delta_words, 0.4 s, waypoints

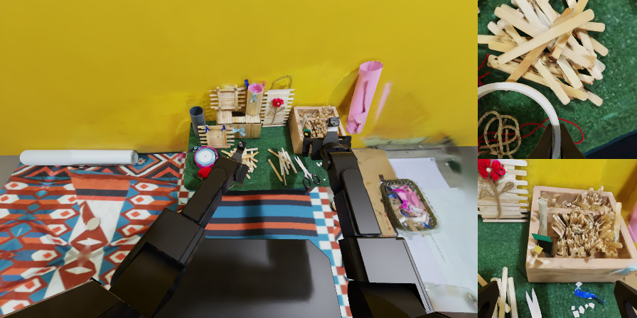R 290 519 381, 9 54 84, 99 -12 -2, 99. L -7 638 314, 16 92 37, 92 0 -40, 6. Base. Camera 692, 0 86 50, 100 0 0

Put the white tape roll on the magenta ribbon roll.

L left 23 up 23 away 28 tipaway 2 cw 1 tipright 1 close 6 B500500500
